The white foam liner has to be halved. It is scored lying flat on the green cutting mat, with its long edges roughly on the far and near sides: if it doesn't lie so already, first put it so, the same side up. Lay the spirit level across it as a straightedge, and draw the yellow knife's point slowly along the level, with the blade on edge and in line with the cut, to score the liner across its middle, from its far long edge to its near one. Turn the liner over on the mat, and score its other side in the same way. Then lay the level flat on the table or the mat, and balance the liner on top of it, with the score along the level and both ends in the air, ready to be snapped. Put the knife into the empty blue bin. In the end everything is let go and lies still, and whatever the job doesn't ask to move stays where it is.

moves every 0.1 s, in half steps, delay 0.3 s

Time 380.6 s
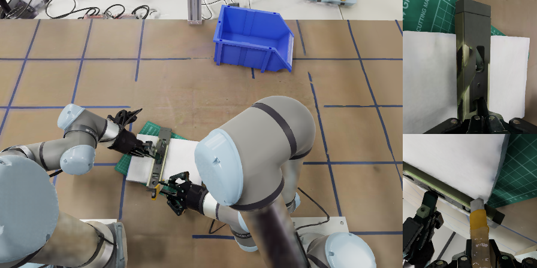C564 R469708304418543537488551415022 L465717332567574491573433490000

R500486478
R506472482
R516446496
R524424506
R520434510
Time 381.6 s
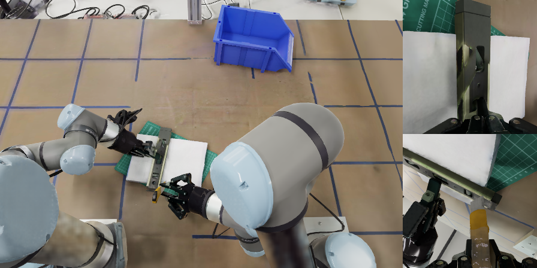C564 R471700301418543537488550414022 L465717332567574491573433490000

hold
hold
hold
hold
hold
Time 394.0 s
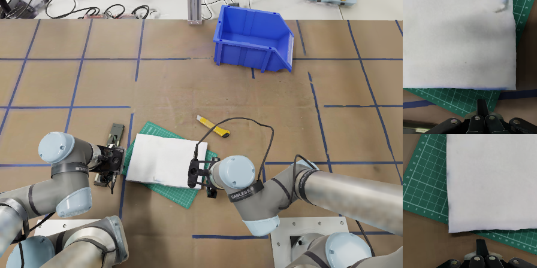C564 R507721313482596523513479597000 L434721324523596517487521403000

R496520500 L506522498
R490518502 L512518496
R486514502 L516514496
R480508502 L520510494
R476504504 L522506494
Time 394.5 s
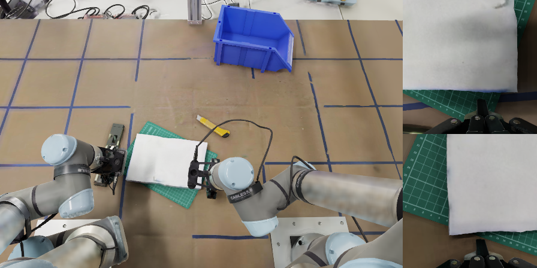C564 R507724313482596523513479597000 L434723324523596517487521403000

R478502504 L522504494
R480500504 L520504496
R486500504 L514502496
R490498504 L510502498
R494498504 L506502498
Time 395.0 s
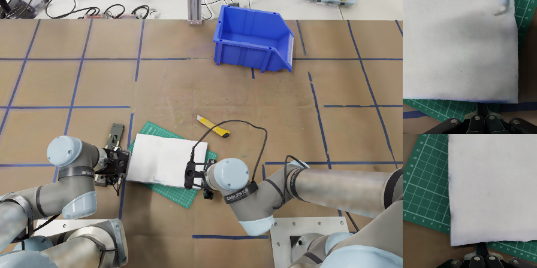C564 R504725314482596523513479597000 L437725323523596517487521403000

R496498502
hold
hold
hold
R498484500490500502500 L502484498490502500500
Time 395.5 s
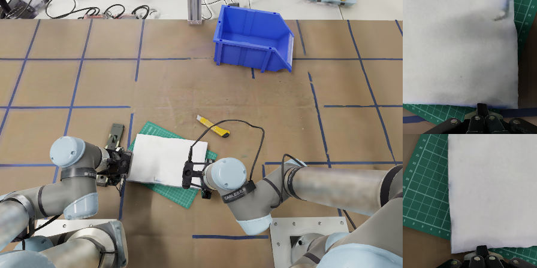C564 R503725314482596523513479597000 L438725323523596517487521403000

R496468500480500504500 L502468498480500502500
R496440498462500506500 L502440496460500506500
R496416498444500507500 L502416496444500507500
R496402496432500509500 L502402494432500509500
R498394494424500511500 L502394490424500511500
R498394490420502513500 L500398488420500511500
R496398490418502515500 L500402486418500511500
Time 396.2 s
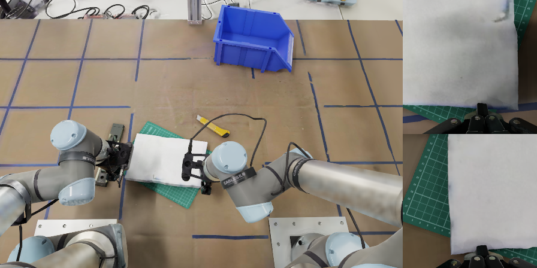C564 R503720314481598509513494599000 L438720323521598503486506401000

R496406488418502515500 L500412486416500511500
R496414488418502517500 L500418486416500509500
R496424488416502515500 L500428486416500509500
R496432488416504515500 L500434488416500509500
R496440490416504515500 L500442488416500509500
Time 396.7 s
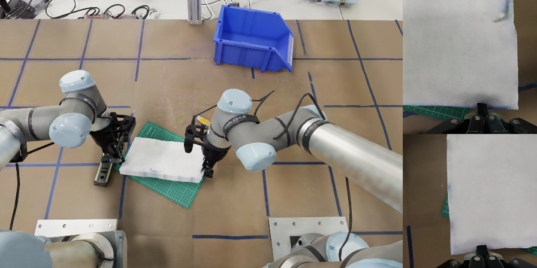C564 R502705312475590465513539591000 L438704321515590459488461409000

R494446490416504515500 L500448488416498509500
R494456490416504515500 L500458488414498511500
R494464492416504515500 L500464490414498511500
R496472492416504515500 L500472490414498511500
R496480494416504515500 L500478492416498511500
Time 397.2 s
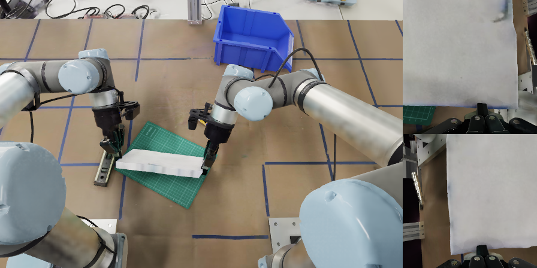C564 R502696310469568433510572568000 L438696320512568427490428431000

R496488496416504513500 L500486492416498511500
R496494498416504513500 L500492494416498511500
R496508500422504511500 L500506496422498511500
R496520502428504511500 L502518498426498509500
R500528524450504508500 L504528522448498508500
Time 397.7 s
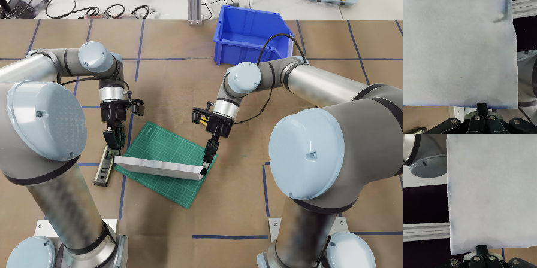C564 R502692308465526410504596526000 L438692318510526404497404474000

R502534546470504506500 L508534544468498504500
R505540564500504500500 L511538564500498500500
R507542576526502496500 L515540576526498496500
R509544578548502492500 L515544578548500492500
R509546576564500491500 L515544576564500491500
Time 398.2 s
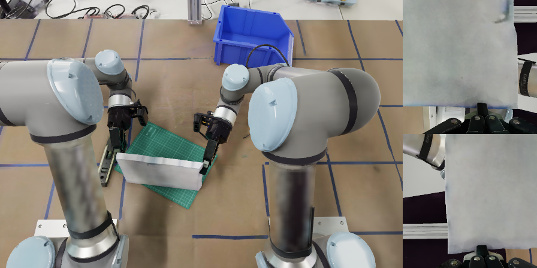C564 R502695311463498407500600498000 L438695320510498400501400502000

R509546572574500491500 L515546572574500489500
R507548568580500489500 L513548568580500487500
R507552564582502489500 L513550562584498487500
R505554562584502489500 L513554560584500487500
R505558556586502489500 L512556554584498487500
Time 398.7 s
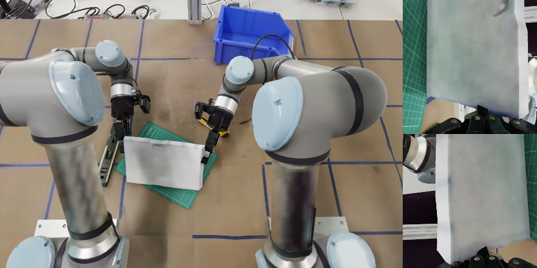C564 R503703322464526410504596526000 L440703331510526404497404474000

R504560552586502489500 L512560550584500487500
R504562546584500491500 L510560544584500487500
R502562540584500491500 L510562540584500487500
R502560534578500491500 L508560534578500487500
R500560528574500491500 L508558528574500489500
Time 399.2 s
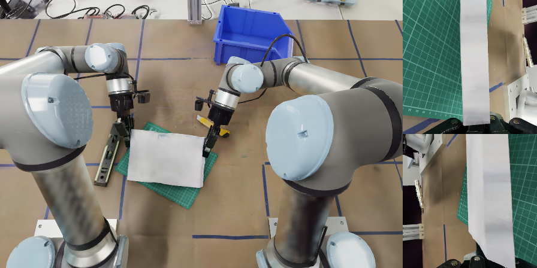C564 R505711330466561428509578562000 L441711339512560421491421439000

R500554522560502493500 L506552522558500491500
R500548516548502494500 L504548516546500492500
R500536512532502496500 L504536510532500494500
R498528508522500498500 L504528506522500496500
R498518504512500500500 L504518504512500496500
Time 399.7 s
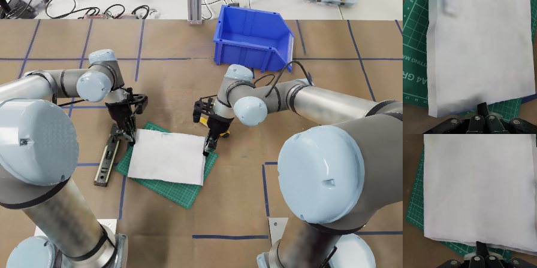C564 R505721335470586459512546588000 L442721344517586452487454412000

R498510502508500500500 L502510502508500498500
R498506500 L502504502
hold
hold
hold
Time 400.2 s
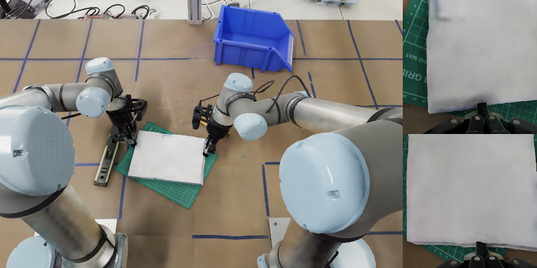C564 R505725336471590467513538592000 L442725345518590460487462408000

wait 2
R502500500 L500498500
R504500500 L498498500
R510500498 L484494502
R516500496 L470490504
R526490496 L464454506
R534480494 L462418506
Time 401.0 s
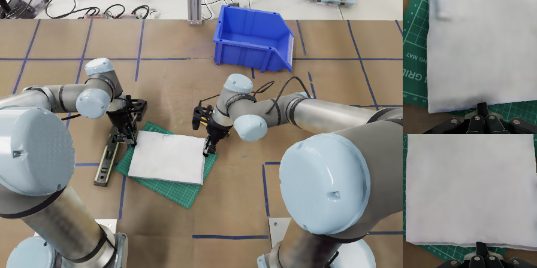C564 R505725336471590468513537592000 L442725345518590461487463408000

R532454494 L462402504502478506514
R530432494 L462396500506456512509
R526418508506508502514 L462420496508434520519
R526408522514516504507 L462444494510416526519
R526424544524528506518 L462468490512408528522
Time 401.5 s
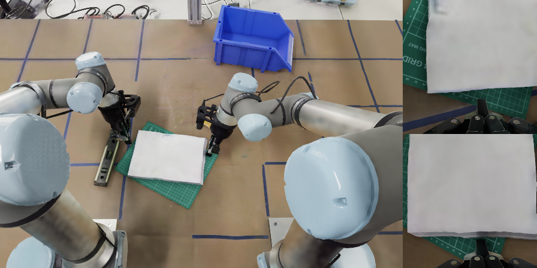C564 R509721335471590468513537592000 L437716345519590462491463408000

R525442560532540508518 L462480490512402530517
R525462572538546508517 L462488490512400530525
R523474580542552510522 L462490490512398530520
R523482584544554510524 L462492490514398532525
R523486586546556510522 L462492490514396532520
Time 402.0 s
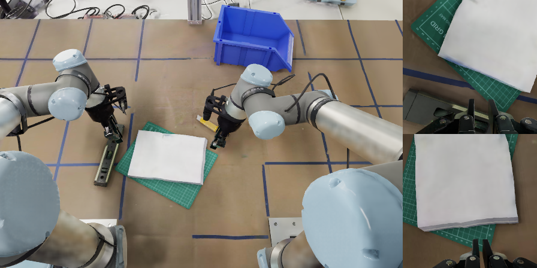C564 R512711340466592479522530593012 L432709344520594474532469411022

R519496592546556510522 L462494490514396532525
R513504596546556510521 L460492490514396532520
R495532592538546508506 L460504490514398532523
R477558584528534508505 L460514490514398532518
R469574564518522506494 L470556492510420524508
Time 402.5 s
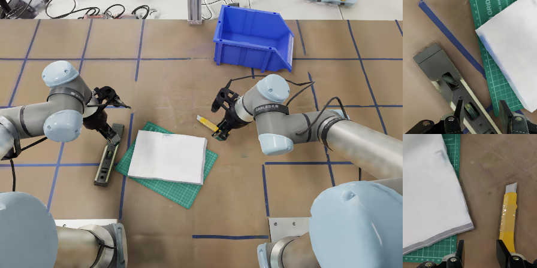C564 R515709353460591511546510588040 L426708343513599490578483440047

R468584546510512504494 L478592494508444516500
R476574528504506502500 L486596496504466510500
R486560516 L492588496502482506494
R492540508 L496562496502492502500
R498526504 L498538498
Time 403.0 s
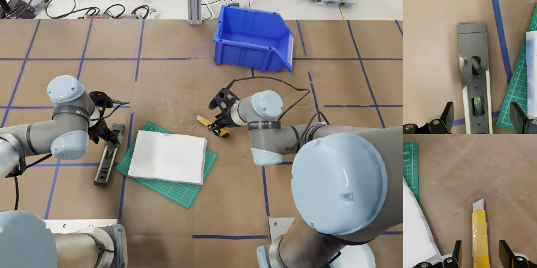C564 R512717365460587530561500579045 L421714342502600499598498480066

R500514502 L498520498
R500508500 L498510498
L498504500
hold
hold
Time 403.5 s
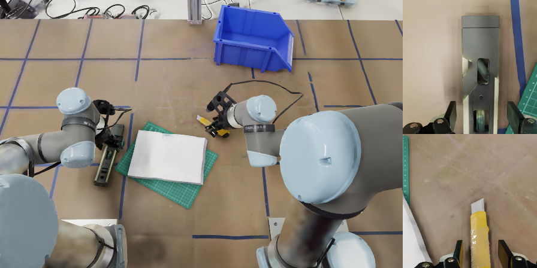C564 R511723366460587531561500579044 L421723341500600500599500486062

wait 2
R502502500500498500500 L500502500
R502504500500494500500
R502504502500492500500 L500504502498498502500
R502506502500490500500 L500506502
R502506504500490500500 L500506502
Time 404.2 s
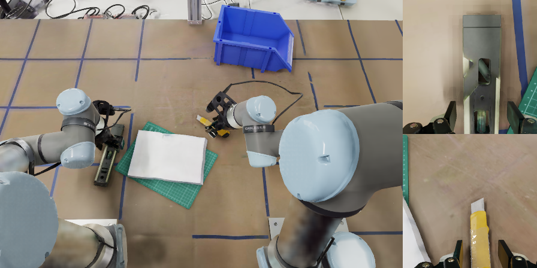C564 R511723366460587531561500579044 L421723341500600500599500486062

R502504504500490500500 L500506504
R502506504500492500500 L500506504
R502506504 L500506504
R502506504 L500506502
R500506502 L500506502
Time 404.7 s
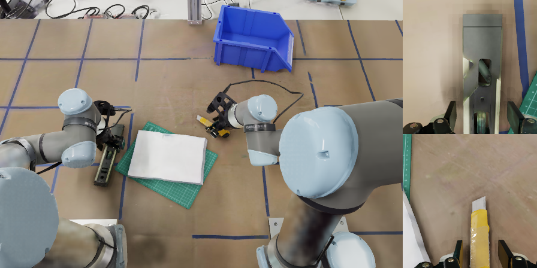C564 R511724366459587529557500582044 L421724341500600499599500486062

R500504502 L500506502
R500504502 L500508500
R500504502 L500508500
R500504502 L500508500
R500504502 L500506500
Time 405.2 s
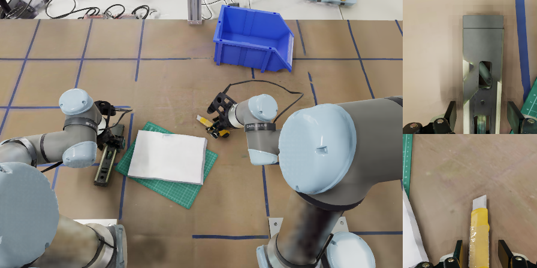C564 R511725366459587528556500583044 L421725342500600500599500486062

R500504502
R500506502
R500506502
R500506502
R500506502
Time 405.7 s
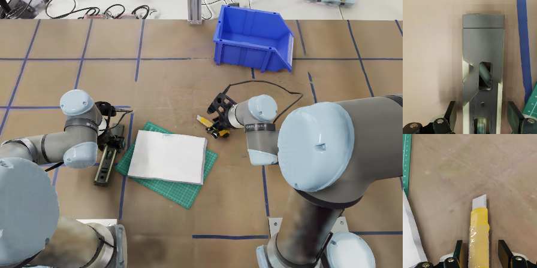C564 R511726366459587528556500583044 L421726342500600500599500486062

R500500500
hold
R500498498
R500496498
R500494498
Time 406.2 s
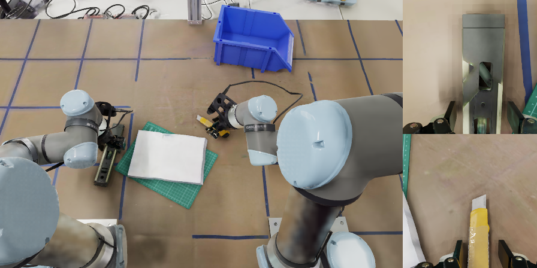C564 R511726367458586528556500583044 L421726342499600500599501487062

R500492500
R500492502
R500492502
R500492502
R500494502502500500460 L500500500500500500460
R500494502502500500460 L500500500500500500460
R500496502502500500460 L500500500500500500460
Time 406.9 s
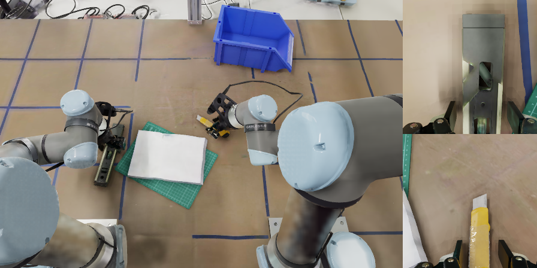C564 R511726366458587528556500583044 L421726342499600500599501487062

R500496502
R500498502500500500471 L500500500500500500460
R500498500500500500477 L500498500500500500460
R500498500500500500477 L500498500500500500460
R500500500500500500477 L500498500500500500460
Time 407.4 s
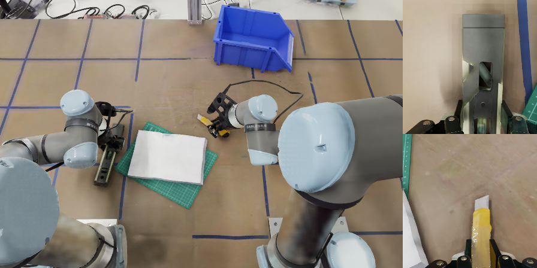C564 R511725367458586528556500583022 L421726342499600500599501487044

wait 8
R500482500 L500492500
R500462500 L500484500
R498422498496504502490 L500470500
R498388498494506504490 L500456500
R492386490478524516490 L502446498
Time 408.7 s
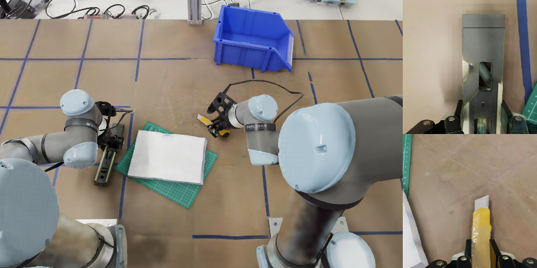C564 R511725367458586528556500583022 L421726342499600500599501487044

R486394482464538528490 L504440498
R484420474452552538490 L510436498
R480442470444562543490 L518434498
R480460468440566547490 L532438496
R478470468438568549490 L544442496
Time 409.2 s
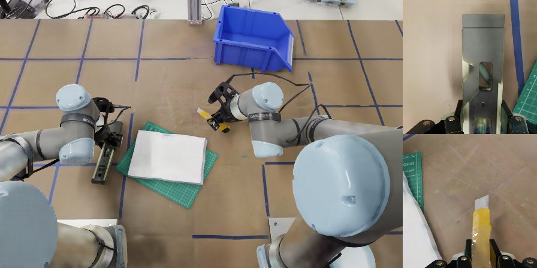C564 R510710365455586524564512576022 L421718342499600500599501487044

R478476468436570549490 L558452495
R478478466436570549490 L570462495
R478478466436570549490 L578470495
R478478466436570549490 L584476495
R478478468436570549490 L586480495
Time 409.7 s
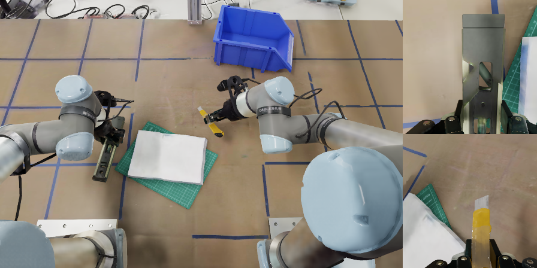C564 R507705360441579516577549540022 L427710342499600500599501487044

R478478468436570549490 L588484493
R478480468436570549490 L588486493
R478482468436570551490 L588486493
R478482468436570551490 L588486493
R480482468436570551490 L588486493
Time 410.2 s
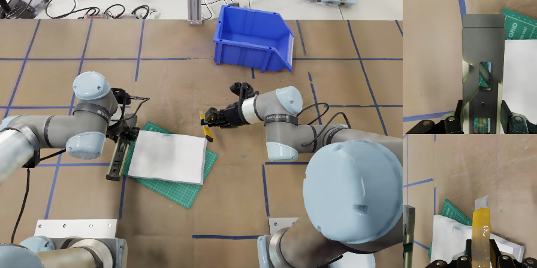C564 R504702355427567516567574492022 L440706341499600500599501487044

R480480466434570551490 L588486493
R480480466434570551490 L588486493
R480480466434570551490 L588486493
R480480466436570551490 L588486493
R482482470444560543490 L578488493
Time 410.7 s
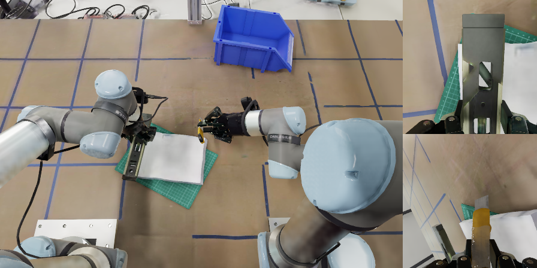C564 R501700351419553524534577446022 L453704340499600500599501487044

R484484474452552538490 L568490495
R488488480466534528490 L546494496
R494492488478522518490 L530496496
R496496492488512510490 L516498498
R498498496494506504490 L508500498
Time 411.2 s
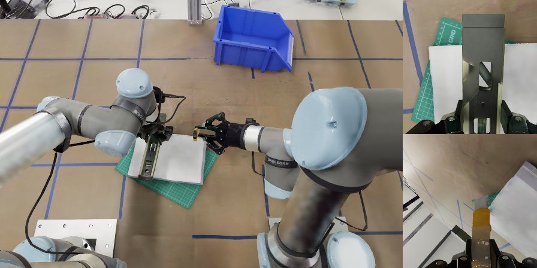C564 R498697347418544536499562421022 L464702339499600500599501487044

hold
hold
hold
hold
hold
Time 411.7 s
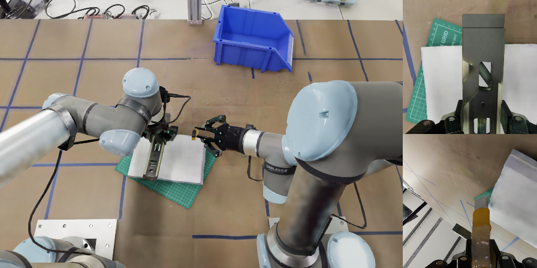C564 R497696346418542539489556418022 L467701339499600500599501487044

L500514500
L500528500500500498490
L500554498
L500578496
L500588496
L500592496
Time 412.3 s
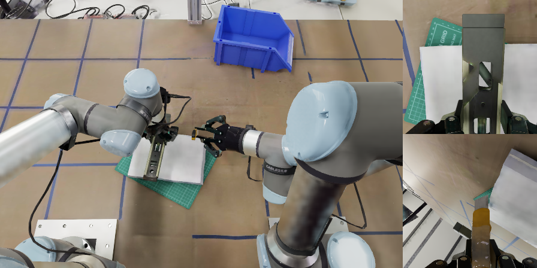C564 R497697346418542539489555417022 L467703339499600500599501487044

L500580498
L500566498
L500548498
L498534500
L498522500502498500514
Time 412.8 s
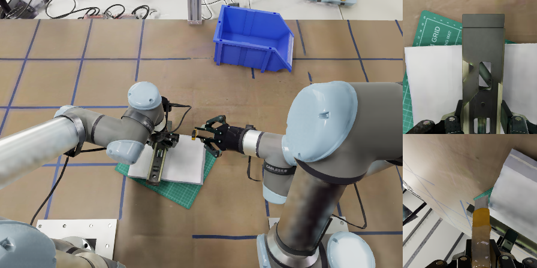C564 R497697346418542539489556418022 L467716339500600500599500487044

L498514500502498500512
L500508500500498500512
L500504500500500500512
L500502500500500500512
hold
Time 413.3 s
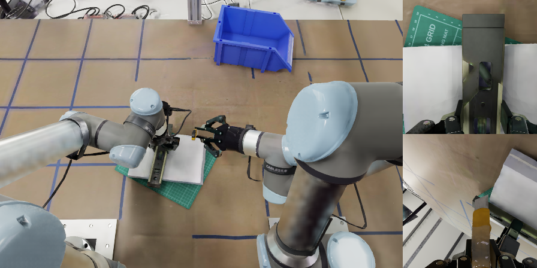C564 R497696346418542539489555417022 L467720339500600500599500487044

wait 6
L500488500
L500476500
L498464496498500480487
L500454494496500460487
R488506502 L498460490493500436470
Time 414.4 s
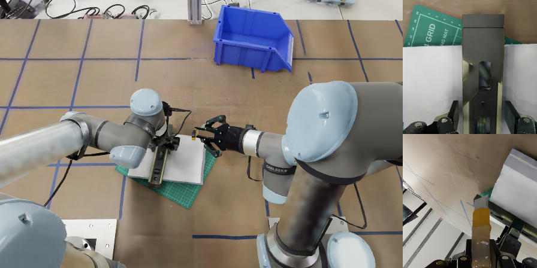C564 R497696346418542539489556418022 L467720339500600500599500487055

R474510504 L498468486491500420470
R448518506 L498476484489500408461
R426526509 L500480484489498402467
R410530511 L500490488491498410466
R402534511 L500500490493498420475
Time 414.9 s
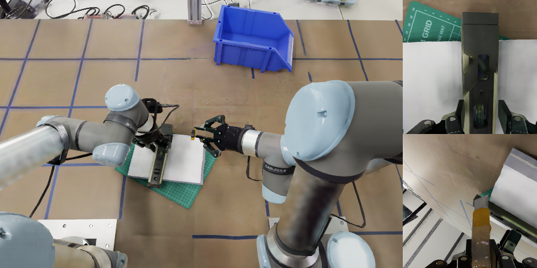C564 R496697346418542539489555417022 L467715337527596495595473487034

R408536509 L500510496497498442483
R418540507 L500520498496498462490
R438534505 L500520500498498480495
R456530504 L500518500498498490500
R472520502 L500512502
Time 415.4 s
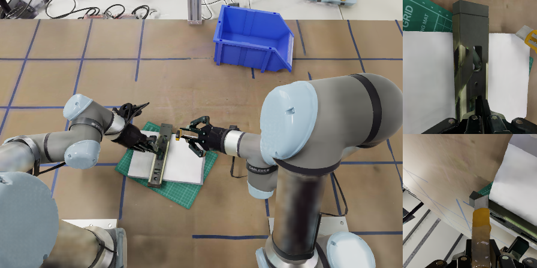C564 R483702348418542539489555417022 L466715335563577491576436490000

R484512502 L500508500
R492506500 L498506500
R496504500
hold
hold
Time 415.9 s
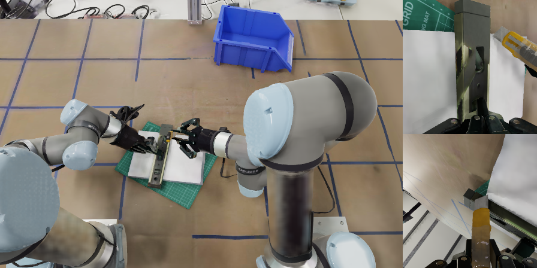C564 R477706349418542539489555417022 L467717335567574491574433491000

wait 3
R498500498
R496500498
R496500496
R496502496
R494502496
R494502496
R494502496
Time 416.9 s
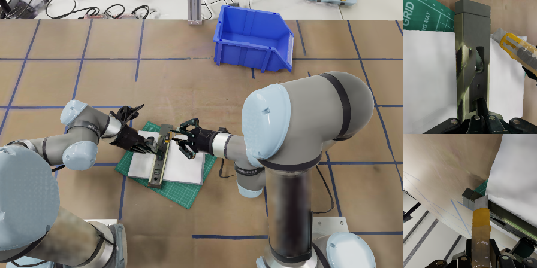C564 R477706348418542539489556418022 L467717335567574492573433491000

R496502494
R496504494
R496504494
R496504494
R496504494
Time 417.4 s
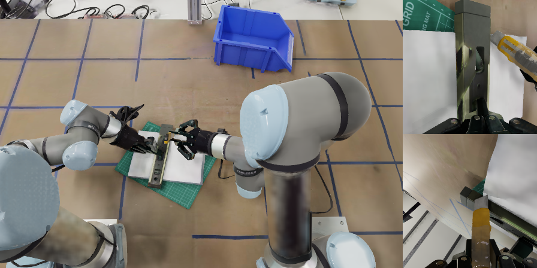C564 R476706347418542539489556418022 L467717335567574492573433491000

R496506494
R498506494
R498506496
R500508496
R500508498
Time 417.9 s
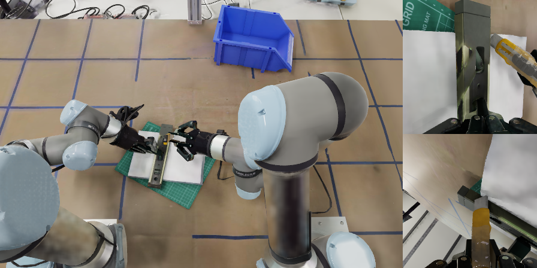C564 R475707347418542539489556418022 L467717335567574492573433491000

R500508498
R500500500
hold
hold
R502496500
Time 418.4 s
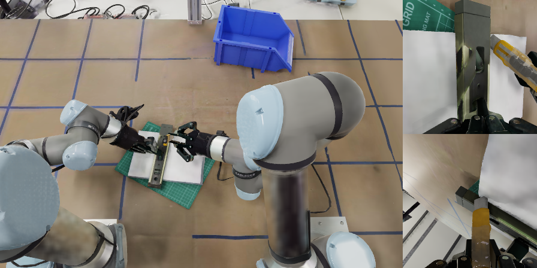C564 R475708346418542539489556418022 L467717335567574492573433491000

R502494500
R502494498
R502496498
R500500500
hold
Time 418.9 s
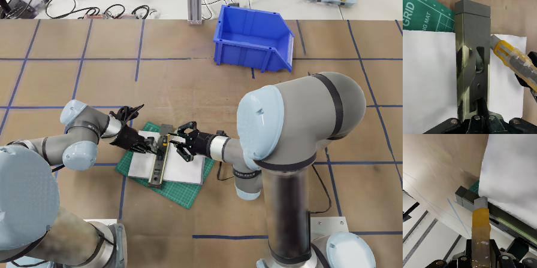C564 R475707346418542539489556418022 L467717335567574492573433491000

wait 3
R500502498
R502502496502500500490
R500504492
R500506490
R500506486
R498506480
R498504478
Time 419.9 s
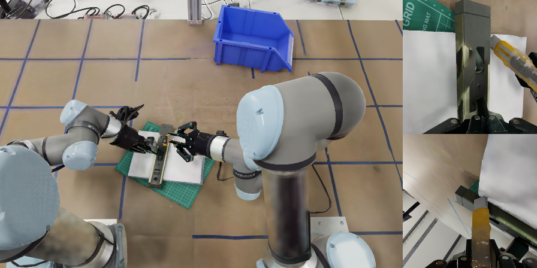C564 R475707346418542539489556418022 L467717335567574492573433491000

R498504474
R496502474
R496502472498500500490
R496502472
R496502472
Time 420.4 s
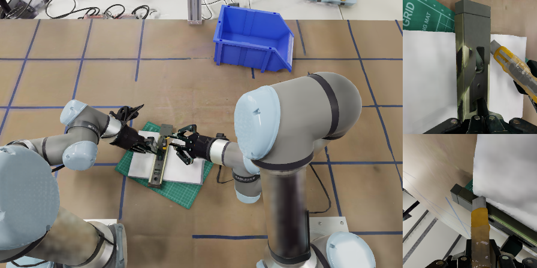C564 R475708343418541540489557418022 L467717335567574492573433491000

R496502474496500502490
R498502474
R498502474
R498502472
R496502472
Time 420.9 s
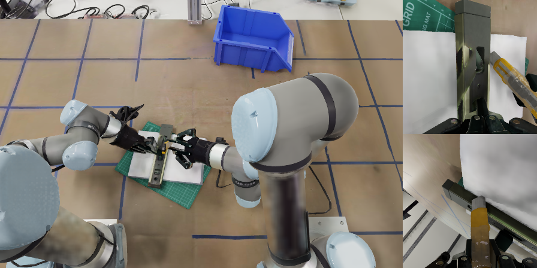C564 R474708340418541539489556418022 L467717335567574492573433491000

R496502472
R496502472
R496502472
R496502472496498500490
R498502474
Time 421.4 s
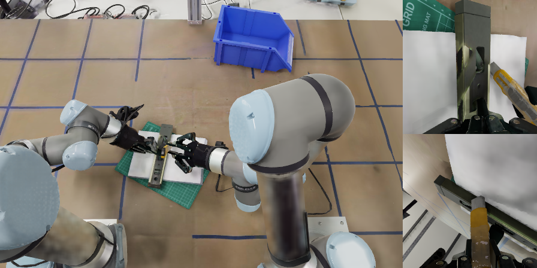C564 R474708336418541539488556418022 L467717335567574492573433491000

R498502474
R498502472
R496500472
R496500472
R496500472
